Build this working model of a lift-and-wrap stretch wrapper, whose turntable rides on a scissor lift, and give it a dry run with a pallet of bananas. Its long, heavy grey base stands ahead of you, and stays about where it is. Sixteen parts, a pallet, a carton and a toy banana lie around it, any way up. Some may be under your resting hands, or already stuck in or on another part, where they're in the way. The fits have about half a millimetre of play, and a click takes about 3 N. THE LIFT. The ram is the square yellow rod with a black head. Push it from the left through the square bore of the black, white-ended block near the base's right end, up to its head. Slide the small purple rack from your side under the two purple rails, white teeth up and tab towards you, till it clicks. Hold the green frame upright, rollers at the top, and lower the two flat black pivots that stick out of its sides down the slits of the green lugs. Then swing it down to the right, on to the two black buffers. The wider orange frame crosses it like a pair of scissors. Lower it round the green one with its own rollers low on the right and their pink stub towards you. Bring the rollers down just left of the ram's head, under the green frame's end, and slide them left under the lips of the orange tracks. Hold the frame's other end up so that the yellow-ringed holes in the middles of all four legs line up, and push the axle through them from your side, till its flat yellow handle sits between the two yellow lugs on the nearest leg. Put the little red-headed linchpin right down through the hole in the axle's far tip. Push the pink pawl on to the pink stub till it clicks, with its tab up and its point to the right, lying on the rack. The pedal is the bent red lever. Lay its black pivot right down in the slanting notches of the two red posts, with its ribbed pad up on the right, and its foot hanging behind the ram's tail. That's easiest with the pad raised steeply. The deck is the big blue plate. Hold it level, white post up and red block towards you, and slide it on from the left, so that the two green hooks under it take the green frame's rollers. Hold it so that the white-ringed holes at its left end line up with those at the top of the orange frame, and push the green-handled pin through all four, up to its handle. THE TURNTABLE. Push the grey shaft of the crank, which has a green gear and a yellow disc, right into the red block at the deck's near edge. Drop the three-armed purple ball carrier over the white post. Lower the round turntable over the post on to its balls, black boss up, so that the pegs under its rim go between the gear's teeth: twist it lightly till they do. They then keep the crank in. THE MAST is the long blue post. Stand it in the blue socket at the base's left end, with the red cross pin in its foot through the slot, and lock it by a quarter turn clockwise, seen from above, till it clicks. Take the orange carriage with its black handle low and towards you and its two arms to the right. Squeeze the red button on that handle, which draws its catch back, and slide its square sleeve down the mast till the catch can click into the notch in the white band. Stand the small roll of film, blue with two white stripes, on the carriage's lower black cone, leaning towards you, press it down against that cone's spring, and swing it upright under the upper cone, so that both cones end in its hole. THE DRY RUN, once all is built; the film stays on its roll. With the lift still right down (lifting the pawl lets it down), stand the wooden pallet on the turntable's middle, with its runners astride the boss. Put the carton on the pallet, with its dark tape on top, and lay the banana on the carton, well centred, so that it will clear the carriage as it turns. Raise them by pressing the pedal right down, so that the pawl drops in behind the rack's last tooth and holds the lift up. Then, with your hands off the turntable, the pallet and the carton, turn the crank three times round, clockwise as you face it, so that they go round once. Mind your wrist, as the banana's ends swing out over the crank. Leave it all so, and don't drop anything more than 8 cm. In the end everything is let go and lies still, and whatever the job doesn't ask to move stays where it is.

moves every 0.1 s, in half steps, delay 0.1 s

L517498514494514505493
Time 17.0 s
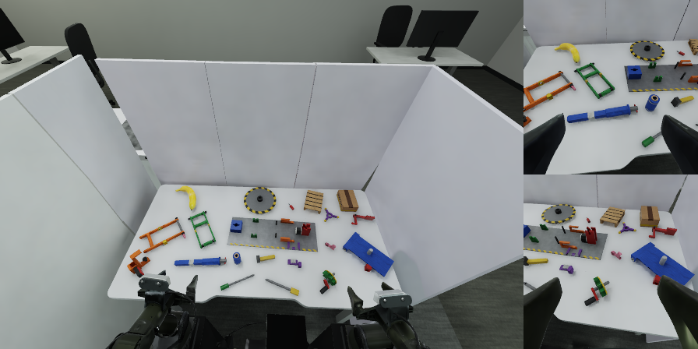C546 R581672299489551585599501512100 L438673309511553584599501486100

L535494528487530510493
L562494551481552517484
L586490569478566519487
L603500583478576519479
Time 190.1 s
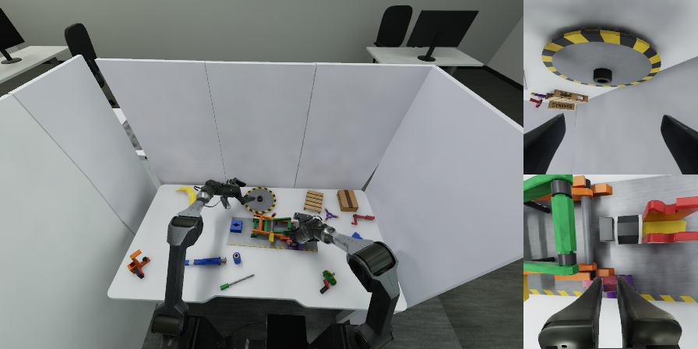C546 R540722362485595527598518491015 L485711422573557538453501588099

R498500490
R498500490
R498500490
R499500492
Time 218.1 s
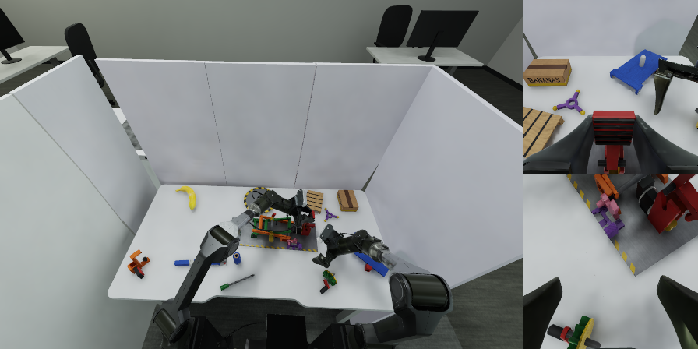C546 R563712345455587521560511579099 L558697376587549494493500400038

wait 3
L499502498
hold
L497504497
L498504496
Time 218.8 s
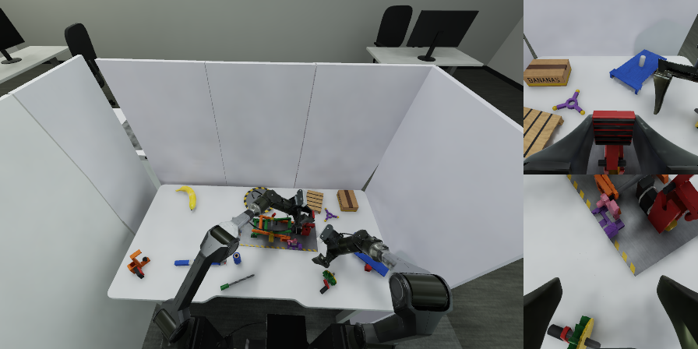C546 R563712345455587521560511579099 L558697376587549494493500400038

L498502496
L499498498
L499496498
hold
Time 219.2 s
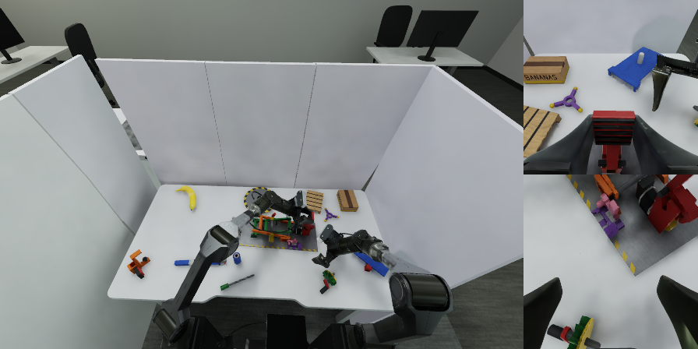C546 R563712345455587521560511579099 L557698375586550493492500400038

L500498500
hold
L500500500
hold
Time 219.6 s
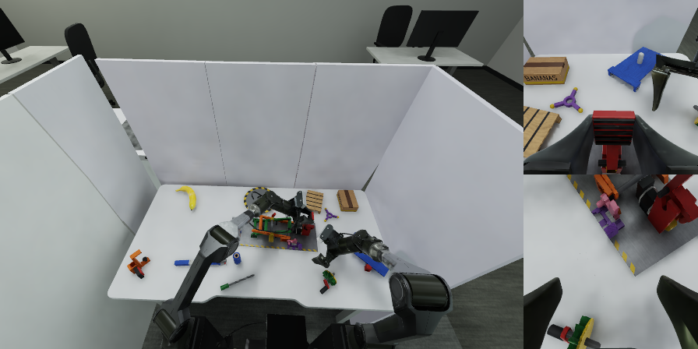C546 R563712345455587521560511579099 L557698375587549493492500400038

hold
hold
hold
hold
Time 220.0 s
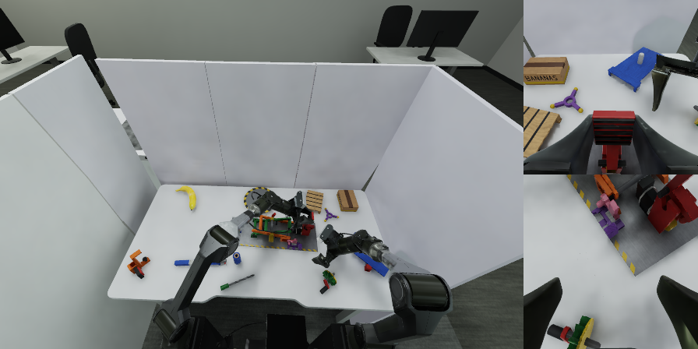C546 R563712345455587521560511579099 L557698375587549493492500400038

hold
hold
L502502499
L504504500
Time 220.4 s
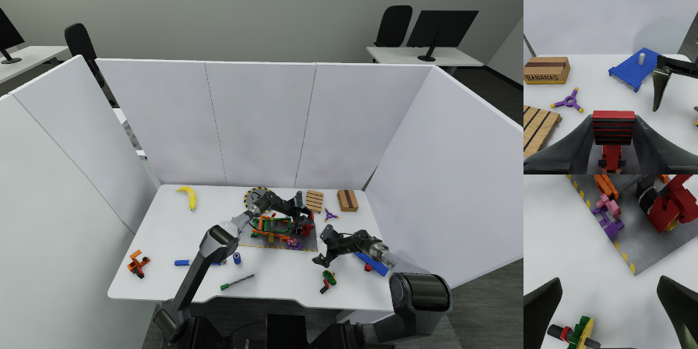C546 R563712345455587521560511579099 L557698375587549494493500400038

L506508499
L511512500
L513516499
L514518498
L514518498
L513518499
L511518500
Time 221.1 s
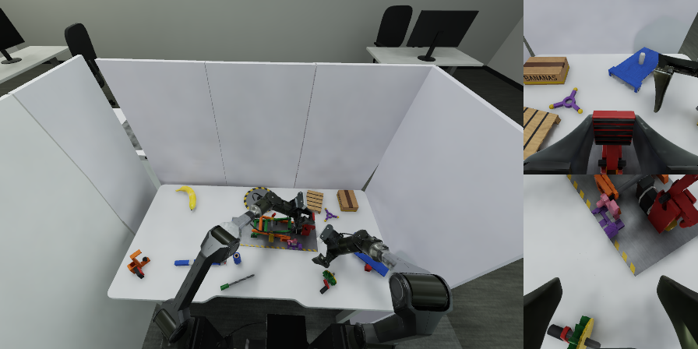C546 R563712345455587521560511579099 L559699375587549494492500400038

L510518498
L508516499
L506514499
L504512498
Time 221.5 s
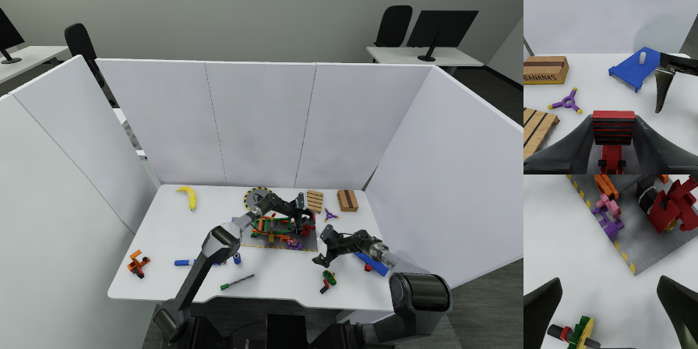C546 R563712345455587521560511579099 L559700375587549494493500400038

L504510498
L504512500
L504510498
L502508499
hold
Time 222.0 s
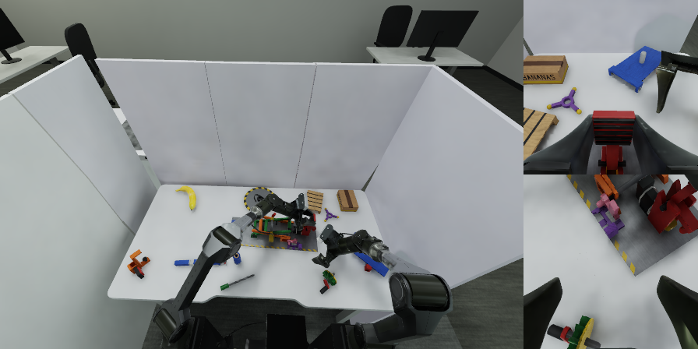C546 R563712345455587521560511579099 L560701375587549494493500400038

hold
hold
L500502500498502501514
L500500500498502501510
L498500501498500501506
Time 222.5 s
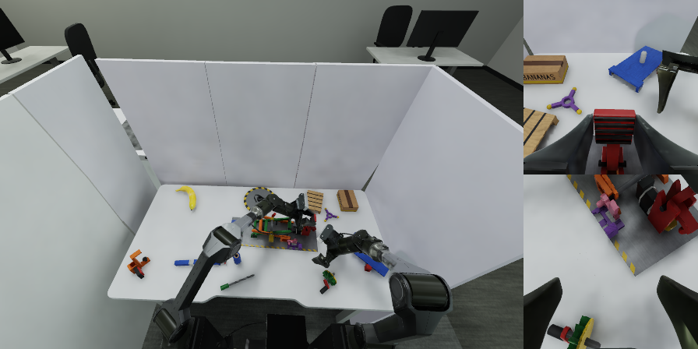C546 R563712345455587521560511579099 L560703375587549494493500400047

L497494499
L497490499
L497490499
L482482499
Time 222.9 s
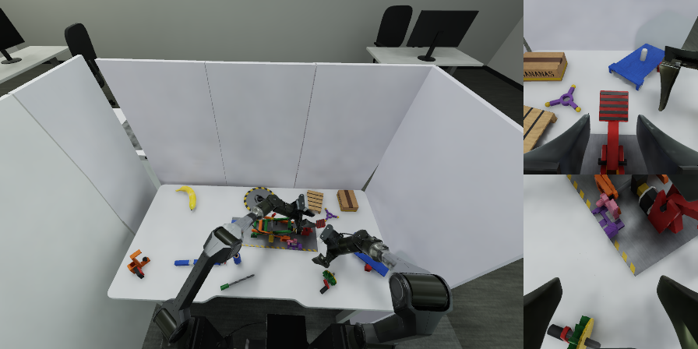C546 R563712345455587521560511579099 L560703375587549493493499400047

L471476500
L466474502
L470478507
L476482504
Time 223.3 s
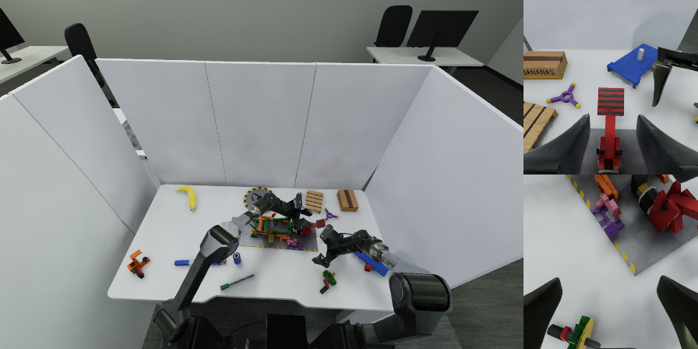C546 R563712345455587521560511579099 L556701375586550493493499400047

L481484502
L485484500
L487484499
L487484499
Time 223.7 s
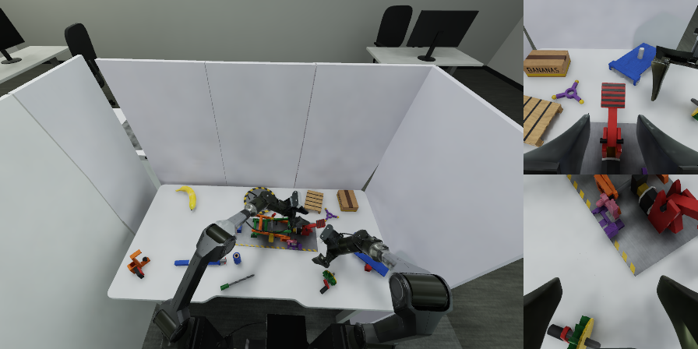C546 R563712345455587521560511579099 L553699375586550493493499400047

L485484500
L487486501
L494490501
L499492498
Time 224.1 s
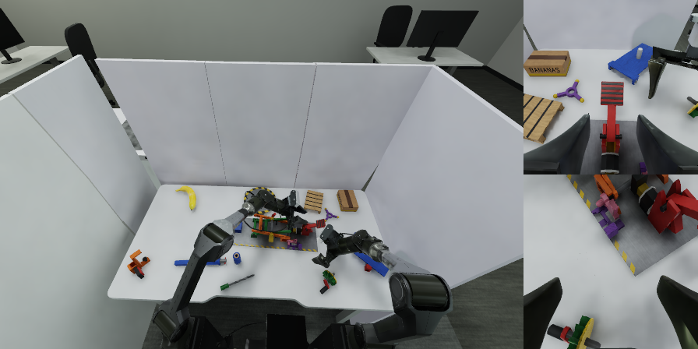C546 R563712345455587521560511579099 L551697375586550493493499400047

L502494499
L502494499
L502494499
L502494499
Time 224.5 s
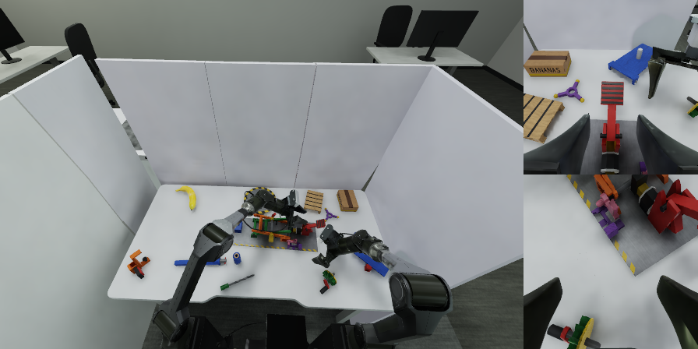C546 R563712345455587521560511579099 L550697375586550493493499400047

L502496499
hold
hold
hold
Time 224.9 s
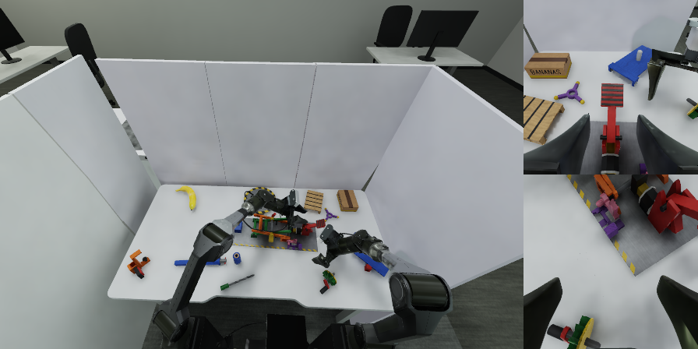C546 R563712345455587521560511579099 L551697375587549493493499400047

R531500515502502499500 L480512474493498514500
R561500530503506497500 L462524449486498528500
R607500544506510495500 L430538422479492547495
R634502545506512493500 L411548404475490557495
R650502532504512494500 L396550395477486561494
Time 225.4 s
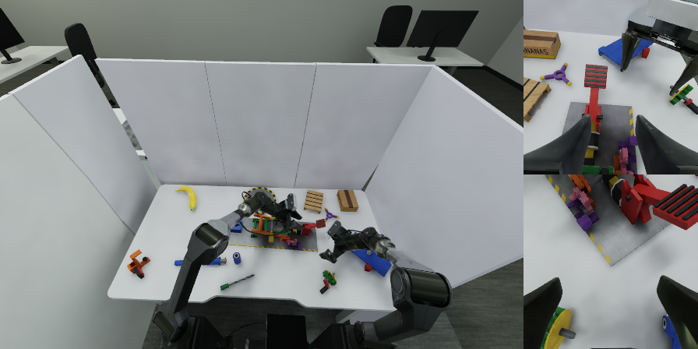C546 R575712351459587527564507576099 L543699367578561489495489401044

R654504521501512493500 L387550399481484561500
R653504504499512494500 L381546406487484559500
R652506493499510494500 L378544412492482556500
R624506484498508496500 L373542417497482552495
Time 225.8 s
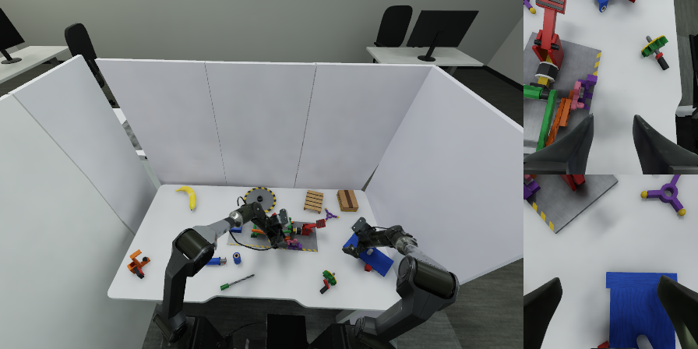C546 R601713355466588532571502570099 L524705348556582484507477403040

R595504482499506498500 L370540420499484551495
R548502485 L368538425502484548495
R517500488 L365534429505484546500
R499500494 L362534432509486544500
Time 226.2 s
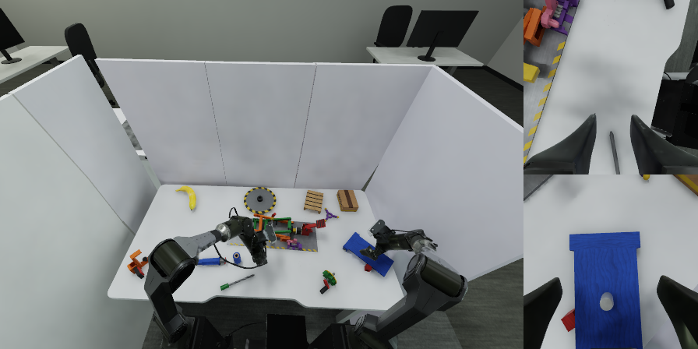C546 R617713353470589534575500566099 L502710333532593485521477405034

R494500496 L361534435513486544500
R494500496 L364534440514488542500
R494500496 L364532445517488538500
R496500495 L388526460516492530500
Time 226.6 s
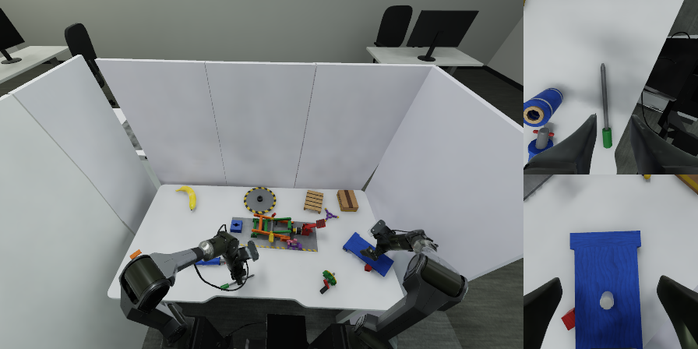C546 R617713353469589534574500567099 L479714320510599490533487406033

L413520473515494524500
L455512492513498514500
L481506502510500507500
L498504510507502501500
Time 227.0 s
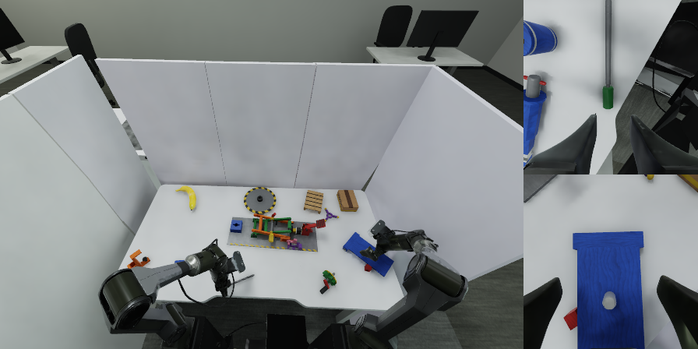C546 R616713352468589533574501567099 L464717314497600496537497407033

L502504510
L504504509
L501504508
L501502506
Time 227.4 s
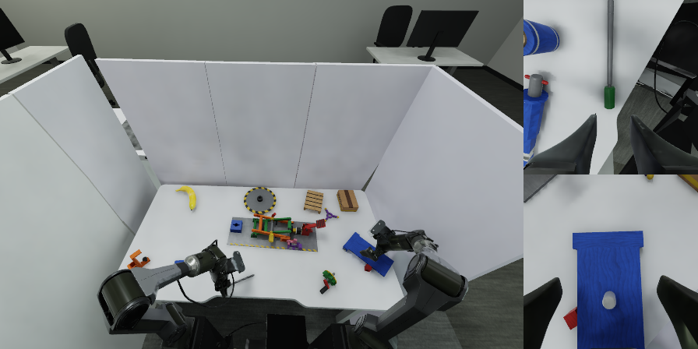C546 R616713352468589533574501567099 L465717315498600497537498407033

L500502504
L501502502
hold
hold
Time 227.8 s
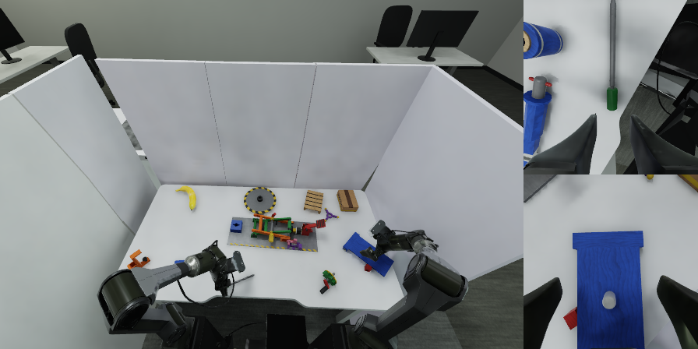C546 R616713352468589533574501567099 L465717315498600498537499407033

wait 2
L498526501
L498546501498498501500
L498546501
L497542503
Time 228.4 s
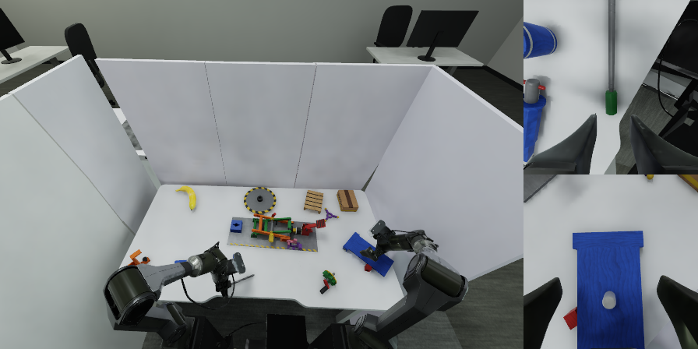C546 R616713352468589533574501567099 L465721315497600497536499407033

L498536505
L498534505
L497528503
L497522503
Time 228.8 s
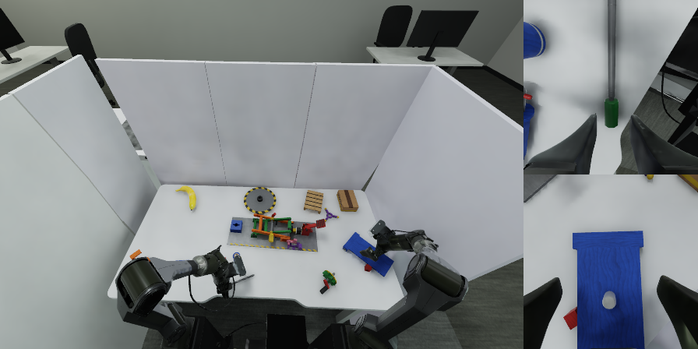C546 R616713352468589533574501567099 L465727315497600497536499407033

L497520503
L497518503
L496518502
L496518502
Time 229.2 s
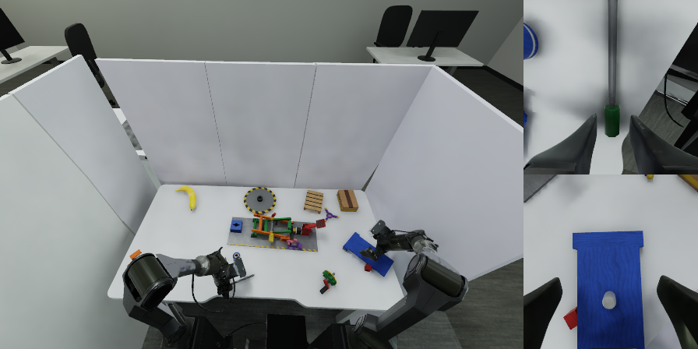C546 R616713352468589533574501567099 L465730315497600498536499407033

L496512502
L496506502
L496502502500498500474
L496502502500498500474
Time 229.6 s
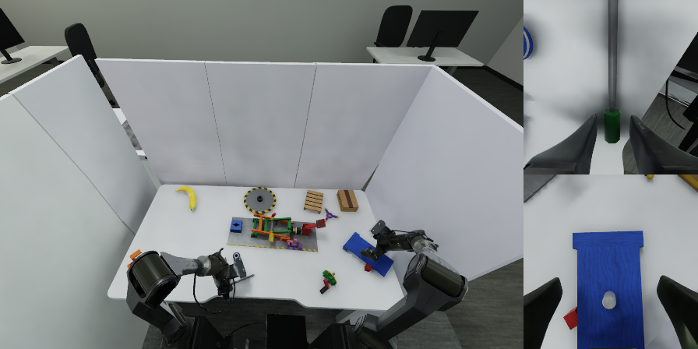C546 R616713352468589533574501567099 L465732315498600498536499407027

L496502502499498503487
L496502502499498503493
L496500502500498500493
L498500501498500501493
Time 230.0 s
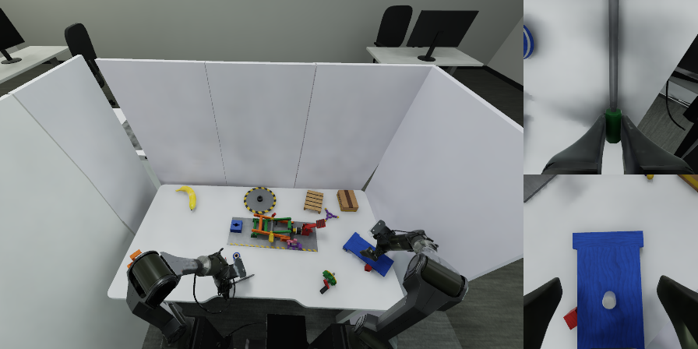C546 R616713352468589533574501567099 L465732315498600498537499407015

L498502501
L497502499
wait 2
L500476500
L500452500
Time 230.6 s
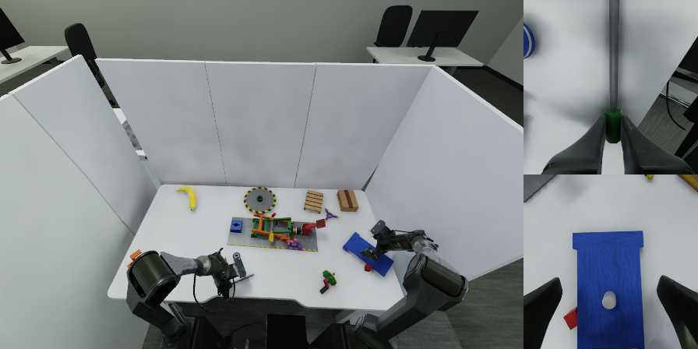C546 R616713352468589533574501567099 L465732316498600498537499407015

L524440515
L551436530502504499490
L571452541
L582468540501504497490
